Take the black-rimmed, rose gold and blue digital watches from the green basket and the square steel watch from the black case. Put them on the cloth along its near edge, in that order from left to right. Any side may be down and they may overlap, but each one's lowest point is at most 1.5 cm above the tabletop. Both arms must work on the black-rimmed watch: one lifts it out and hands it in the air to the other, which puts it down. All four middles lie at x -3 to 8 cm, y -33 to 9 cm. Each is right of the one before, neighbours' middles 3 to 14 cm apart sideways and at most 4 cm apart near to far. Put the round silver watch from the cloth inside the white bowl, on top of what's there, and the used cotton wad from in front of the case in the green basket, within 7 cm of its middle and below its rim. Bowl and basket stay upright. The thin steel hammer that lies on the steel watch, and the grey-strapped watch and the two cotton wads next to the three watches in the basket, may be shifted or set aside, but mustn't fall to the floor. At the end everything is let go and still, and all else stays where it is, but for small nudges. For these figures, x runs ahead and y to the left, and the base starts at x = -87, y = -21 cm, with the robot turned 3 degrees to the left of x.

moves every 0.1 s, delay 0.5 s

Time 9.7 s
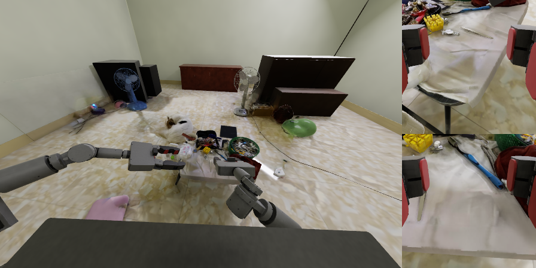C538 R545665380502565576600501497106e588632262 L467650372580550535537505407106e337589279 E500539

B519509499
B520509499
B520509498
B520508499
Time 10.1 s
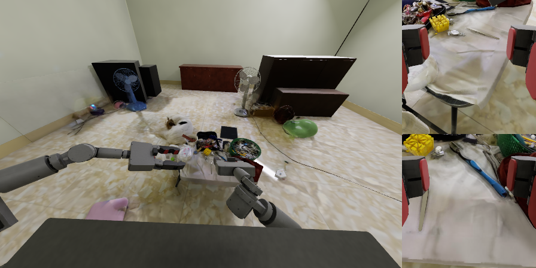C538 R543659383502565576600501496106e585626264 L464644375580550534537505407106e334582282 E500539

B520508499
B520508499
B520508499
B520509498
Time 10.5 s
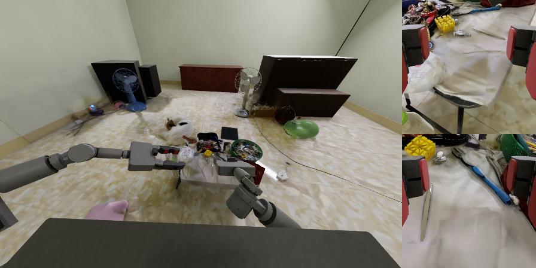C538 R544661382501565576600501498106e588628264 L466646373579550535538505408106e337585279 E500539

B519509498
B519509498
B519509499
B519508499
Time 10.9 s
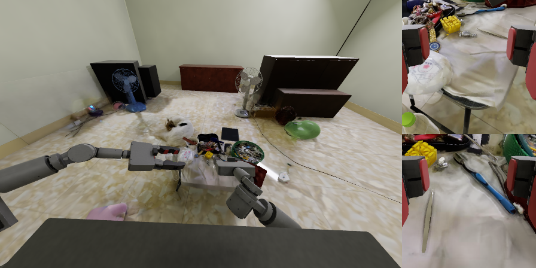C538 R547660382502565576600501496106e589627263 L468645374580550534537505407106e338584282 E500539

B520508499
B520508499
B520508499
B520509499
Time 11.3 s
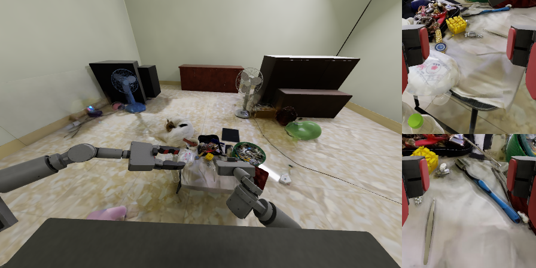C539 R544665378502565576600501496106e587632259 L466650370580550534537505407106e336588278 E500539

B520509499
B520509499
B520509499
B520508499
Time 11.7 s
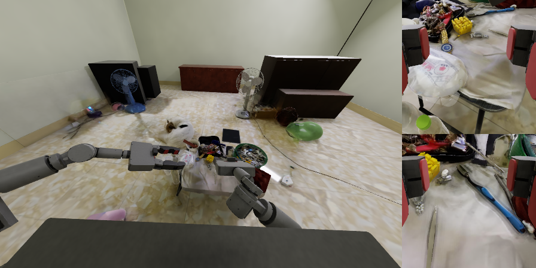C538 R544661379502565576600501496106e587628260 L466646371580550534537505407106e336584279 E500539

B519508499
B519508498
B519509498
B519509499
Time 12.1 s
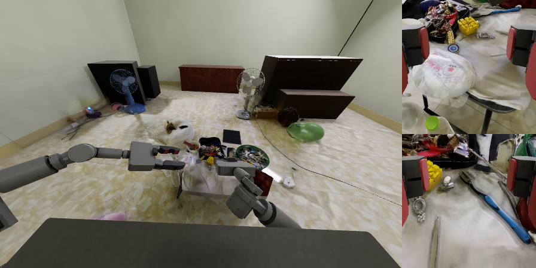C538 R544659382503565576600501496106e586626263 L466644374580550534537505407106e335583283 E500539

B520509499
B520509499
B520508499
B520508499
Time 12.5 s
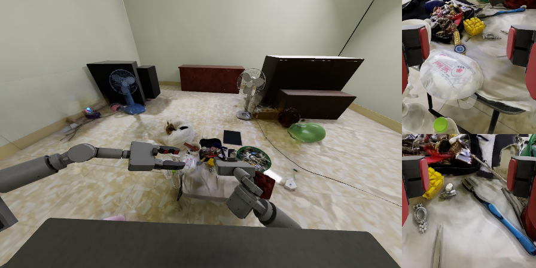C538 R542660377502565576600501497106e585627258 L464645368580550535537505407106e334584275 E500539

B520508499
B520508498
B515507499
B510505499
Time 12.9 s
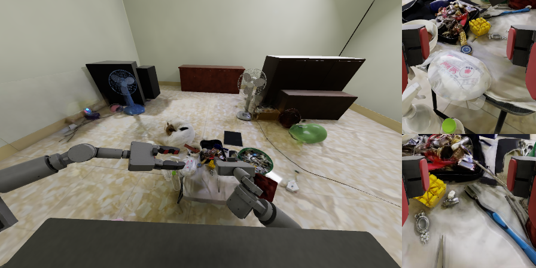C539 R545664378503565576600501496106e587631259 L466649370580550534537505407106e336588278 E500539

B506504499
hold
hold
hold
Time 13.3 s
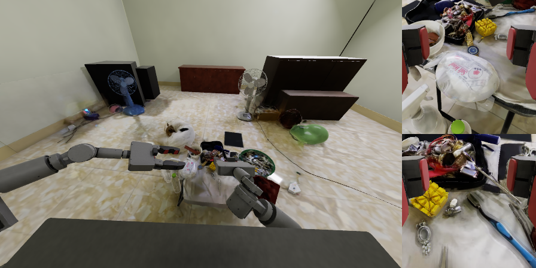C538 R543658379503565576600501496106e586625260 L465643372580550534537505407106e335582279 E500539

hold
R498501502500498501500
R497501504500495503500
R491503508499490507500e535502507
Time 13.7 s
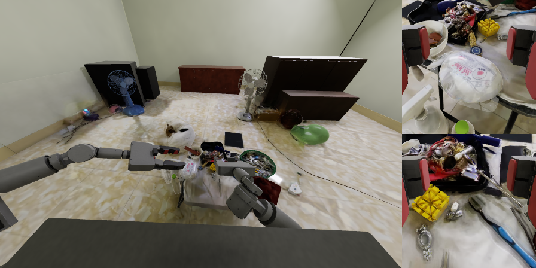C539 R544662379503565576600501496106e587629260 L466647372580550534537505407106e335585280 E500539

R489506512498486510500e548501508
R488508515498482512500
R484509515498480513500
R486508516498480514500
R484505516498481514500
R490505512498485511500
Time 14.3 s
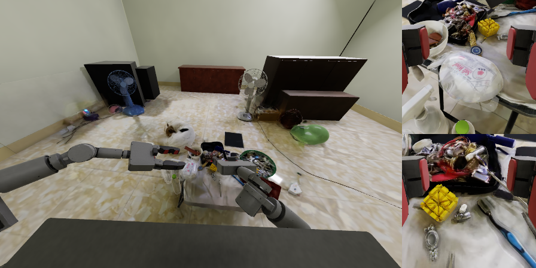C539 R541663381489566575599508507106e596629261 L466647372580550534537504407106e335585280 E500539

R493502509498489509500e537476519
R496505506499494505500e527480514
R500509504
R499510502
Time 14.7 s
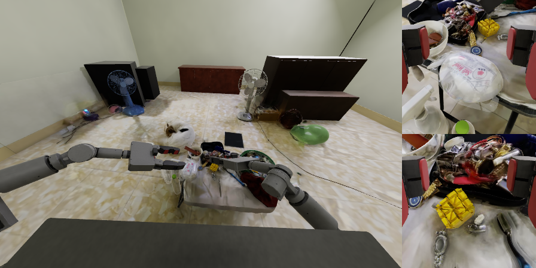C539 R534667388457562565590527535106e617627263 L466647372580550534537504407106e335585280 E500539

R499511500e510493503
R500506500e511492504
hold
R500500501500501500500
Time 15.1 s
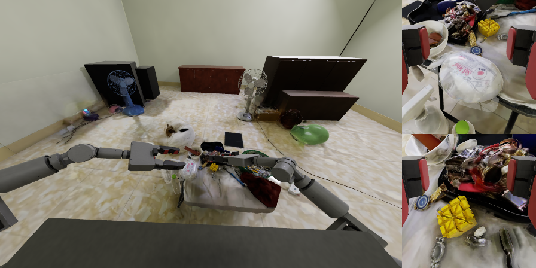C539 R533669392443558558582536545106e630619269 L466647372580550534537504407106e335585280 E500539

R498500503500502500500
R497500507500505500500
R495500509500508500500e494501503
R494500511500508500500e489502503
